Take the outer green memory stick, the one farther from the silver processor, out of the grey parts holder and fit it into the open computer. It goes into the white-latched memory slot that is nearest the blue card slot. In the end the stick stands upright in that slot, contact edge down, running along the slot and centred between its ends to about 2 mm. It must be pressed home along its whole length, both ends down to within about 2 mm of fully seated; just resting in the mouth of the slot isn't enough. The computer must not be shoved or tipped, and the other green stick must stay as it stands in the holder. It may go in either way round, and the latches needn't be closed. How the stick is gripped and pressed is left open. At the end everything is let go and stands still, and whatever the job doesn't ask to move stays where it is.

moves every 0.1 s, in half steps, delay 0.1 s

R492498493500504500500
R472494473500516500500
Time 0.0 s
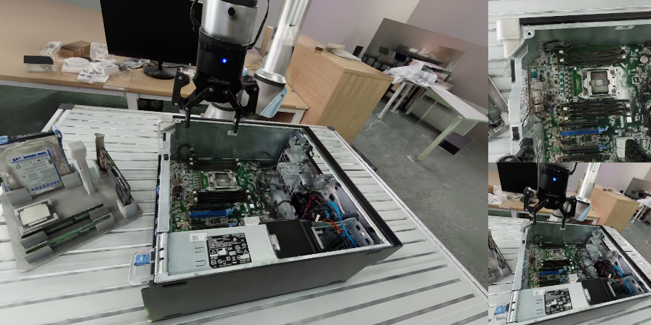C540 R497562344501600504599498517087

R439488444498534502500
R398482410498556502500
R357480382497576503500
R321484363497592503500
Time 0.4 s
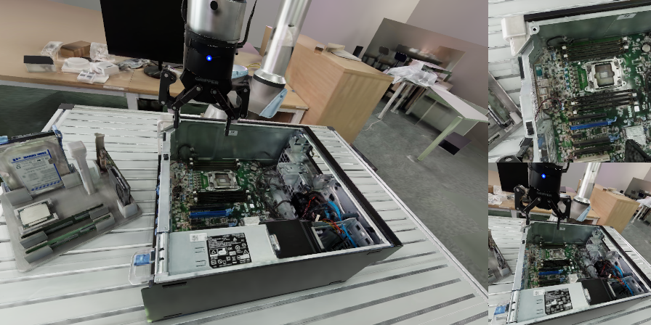C540 R489560336501600504600499501087

R290490356497602503500
R330494388497582503500
R319502394497584503500
R315508403497582503500
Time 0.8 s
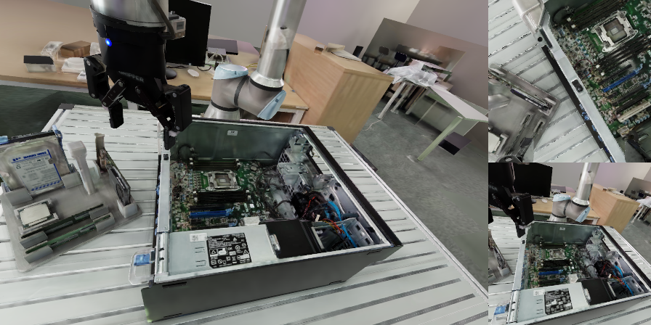C540 R467559321501600502593499463087

R310514410497582503500
R321516422497576503500
R356516441498560502500
R402512462498540502500
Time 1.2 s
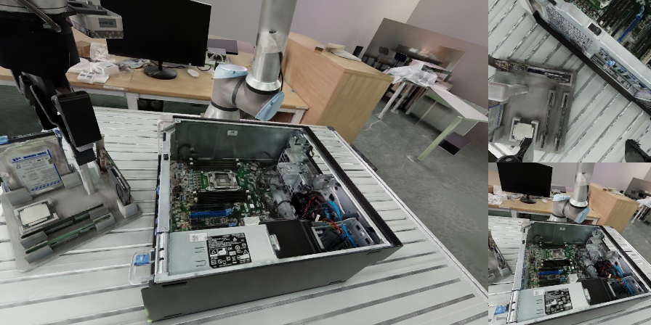C540 R446561311501600500576500435087

R442508478498524502500
R469504488500512500500
R484502493500506500500
R491500496
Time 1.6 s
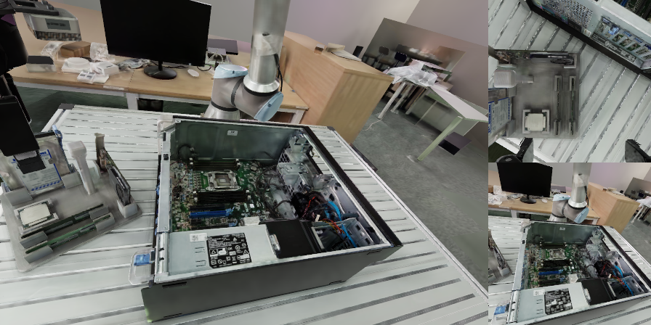C540 R439562308500600500570500428087

R495500497
hold
hold
hold
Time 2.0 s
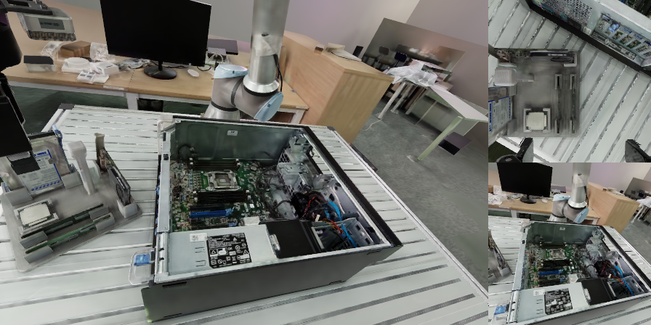C540 R438562308500600500569500428087

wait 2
R500518500
R497566495
R496632493
R501696496
R507734503
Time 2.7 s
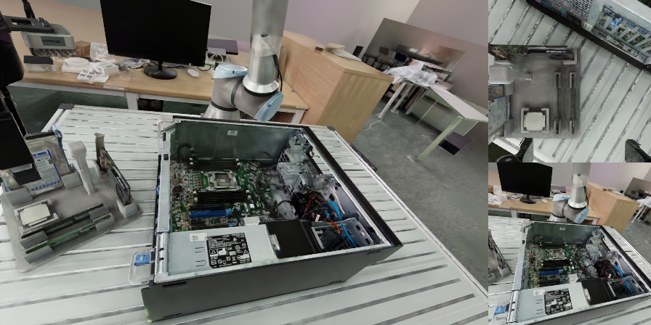C540 R437575307500600500569500428087

R515734513500502500500
R518696517
R518636515
R513582512
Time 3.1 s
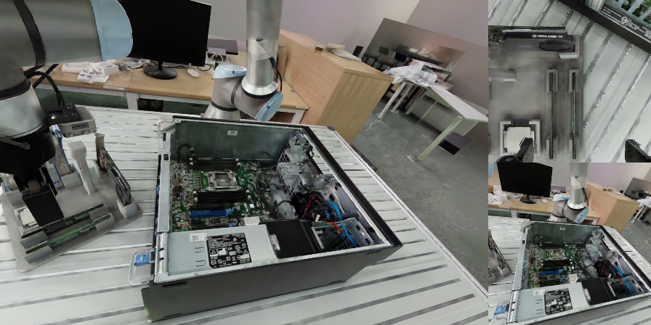C540 R439597308500600500569500427087

R508544508
R505522505
R505512503
R502506502
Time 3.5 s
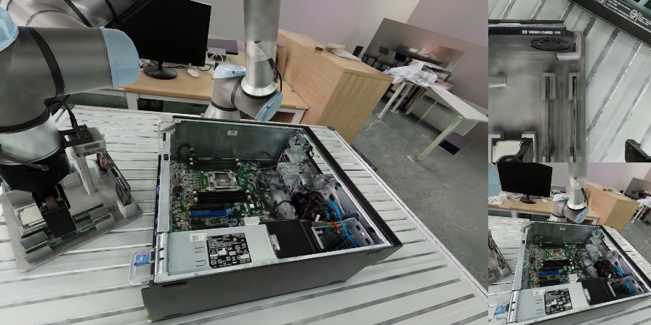C540 R440603309500600500568500427087

hold
hold
hold
R500496500
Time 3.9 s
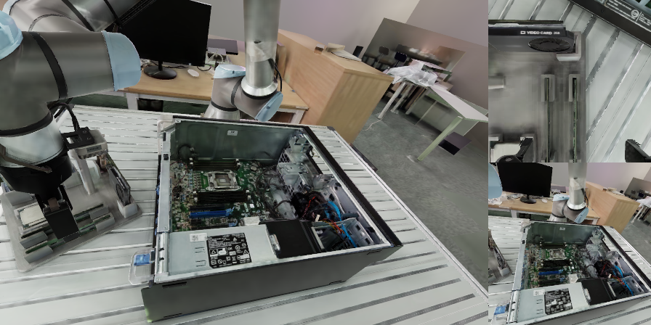C540 R440603309500600500568500427087

hold
R500496498
R500496498
R498496498
R498496498
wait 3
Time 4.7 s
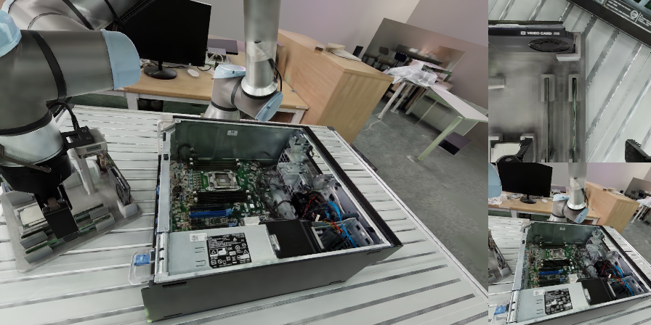C540 R440603309500600500568500427087

hold
hold
R500508500500500500460
R500514500500500500460
R500518500500500500460
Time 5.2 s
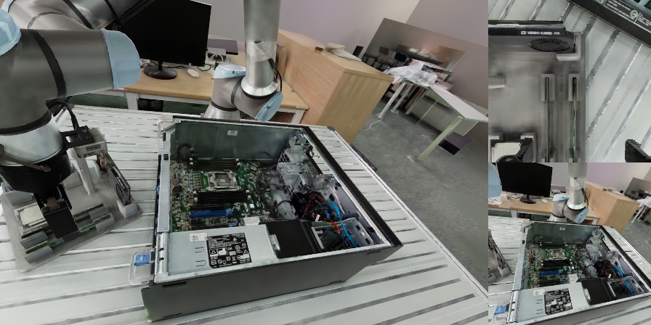C540 R440602308500600500568500427087

R502524502
R503526503502500500460
R503524503500500500460
R503524503500500500473
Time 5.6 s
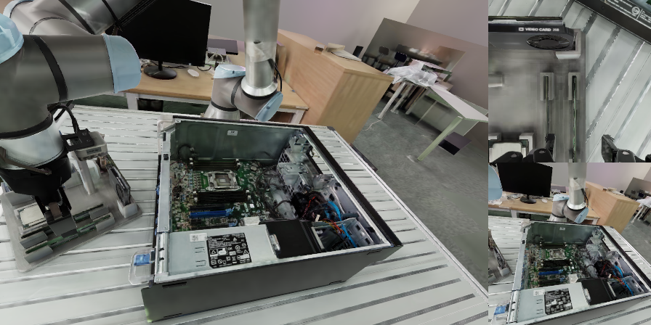C540 R440604308500600500568500427047

R502522502500500500473
R502520502502500500484
R502518502
R502518502
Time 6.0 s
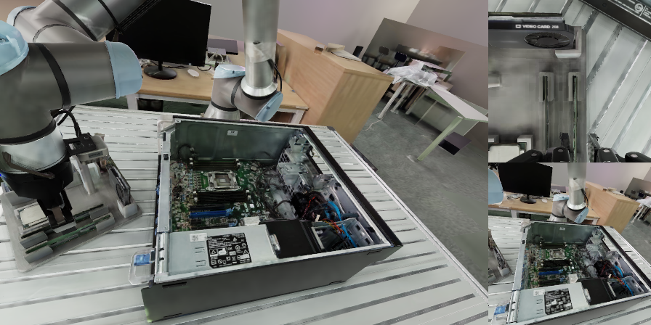C540 R440606308500600500568500427020

R502516502
R502514502
R502514502
R502514502
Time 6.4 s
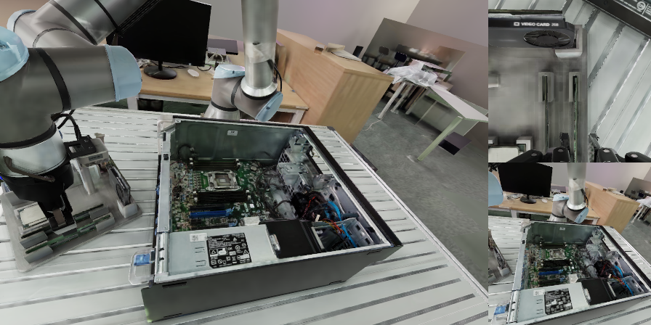C540 R439607308500600500568500427020

R502516502
R502516502
R502516502
R503514503
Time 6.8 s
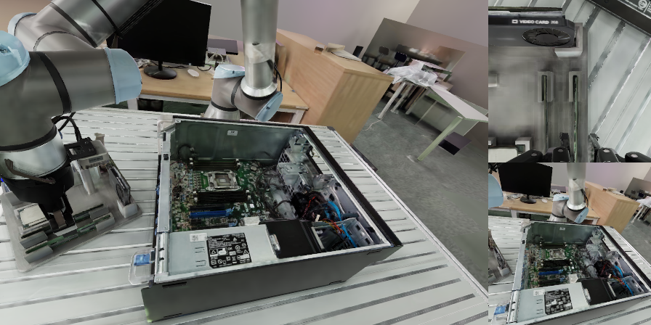C540 R439609308500600500568500427020

R503514503
R503514503
R502512502
R502510502
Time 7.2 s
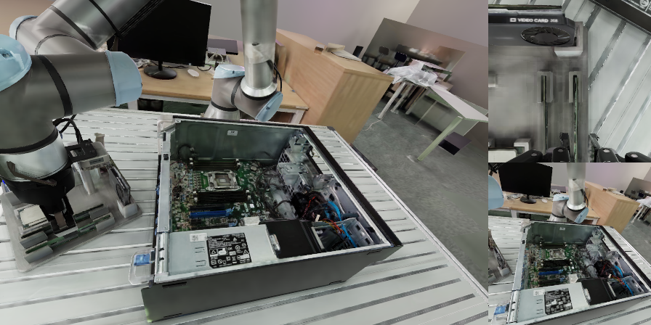C540 R439609308500600500568500427020

R502508502
R502508502
R502506502
R502506502
R502504502
R502504502
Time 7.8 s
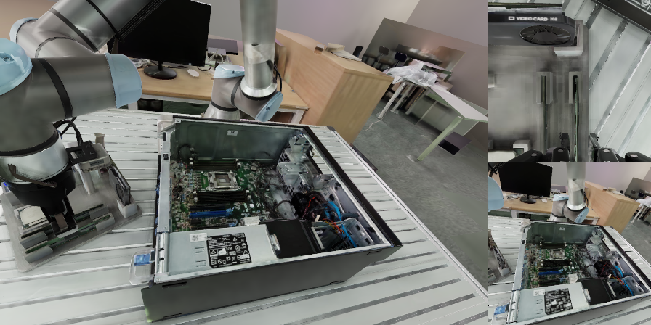C540 R440610309500600500568500427020

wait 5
R500502500
R498506500
R498510500
R498512500
